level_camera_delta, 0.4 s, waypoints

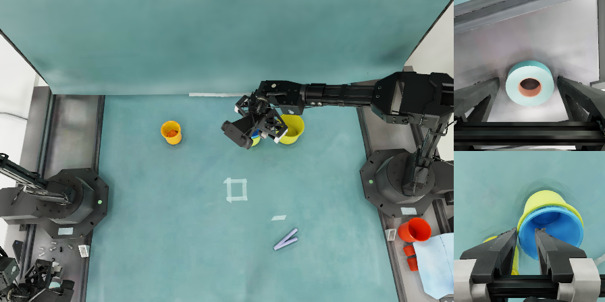R 77 887 411, -1 100 -1, -75 0 67, 20. L -487 963 -24, 1 100 -2, -20 -2 -98, 66. Camera 976, -2 93 37, 100 2 0

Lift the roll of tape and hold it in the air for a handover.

R501504500500500501500 L500501501501502500452
